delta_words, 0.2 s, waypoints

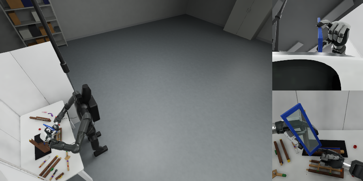R -994 1495 780, 45 -84 -31, -31 18 -93, 34, tips -60 125 174, -54 182 167, -41 122 106, -58 127 97, -85 124 93. L -958 1393 741, 7 53 84, -93 -28 26, 81, tips -4 101 190, -5 204 180, 5 124 115, 24 130 113, 45 130 116. Camera 1692, 0 72 70, 100 0 0

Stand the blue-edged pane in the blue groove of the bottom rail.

R left 1 tipaway 0 close 3t500500500i500500500 L left 1 up 3 away 3 tipleft 1 close 25t500500500i500499500
